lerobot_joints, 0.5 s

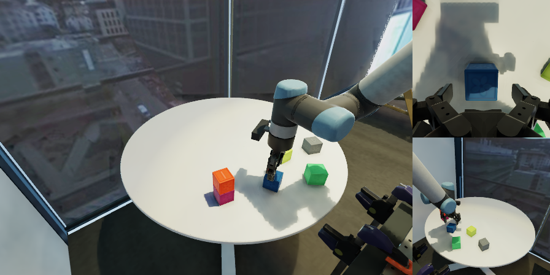R joints -187 -66 125 -148 -90 -30, 488 79 74, 0 0 -100, 39 -92 0, 85. Camera 194 535 569, 69 -44 -57, -57 -82 -5
{"j1.pos": -186.7, "j2.pos": -66.3, "j3.pos": 124.9, "j4.pos": -148.5, "j5.pos": -90.0, "j6.pos": -29.9, "grip.pos": 100}

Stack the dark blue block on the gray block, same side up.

{"j1.pos": -186.7, "j2.pos": -60.0, "j3.pos": 125.5, "j4.pos": -155.2, "j5.pos": -89.9, "j6.pos": -30.1, "grip.pos": 53}
